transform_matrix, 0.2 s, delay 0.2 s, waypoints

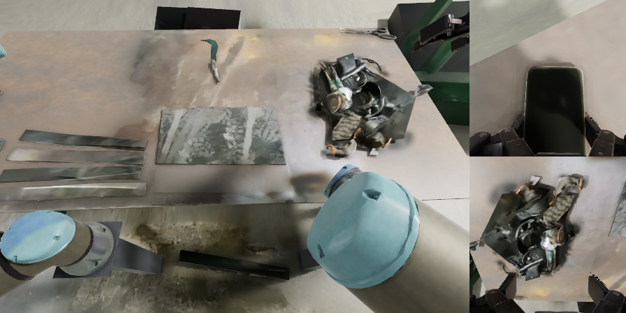R 370 -497 416, 48 0 -88, -1 100 -1, 87. L 686 1105 8, 15 27 -95, 87 -50 0, 73. Camera -114 0 749, 50 -2 -87, -3 -100 1
right matrix: -0.877 -0.010 0.480 0.370 -0.014 1.000 -0.004 -0.497 -0.479 -0.010 -0.878 0.416; gripper: 0.087
left matrix: 0.474 0.868 0.152 0.686 0.825 -0.497 0.267 1.105 0.307 -0.001 -0.952 0.008; gripper: 0.073

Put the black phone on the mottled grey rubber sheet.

left matrix: 0.475 0.867 0.149 0.686 0.826 -0.497 0.265 1.106 0.304 -0.003 -0.953 0.042; gripper: 0.065
